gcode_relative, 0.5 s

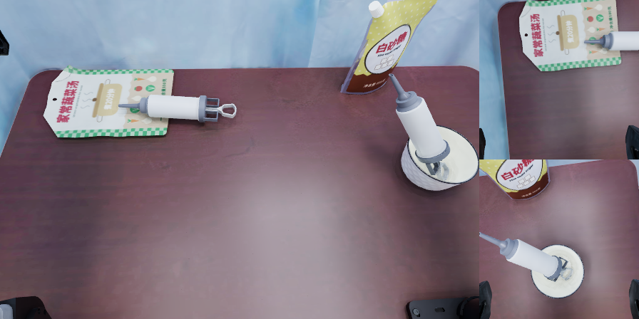R 279 -349 301, 48 3 -88, -10 -99 -9, 96. L 288 342 296, 44 -3 -90, -9 -100 -1, 96. Camera -11 56 535, 50 -5 -86, -6 -100 2

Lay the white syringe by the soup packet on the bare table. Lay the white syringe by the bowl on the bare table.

T1 G91 G1 X6.6 Y5.3 Z-26.0 A11.2 B7.2 C-14.4 S88.9
T2 G91 G1 X18.0 Y-30.8 Z-30.9 A2.0 B5.4 C-13.5 S90.9
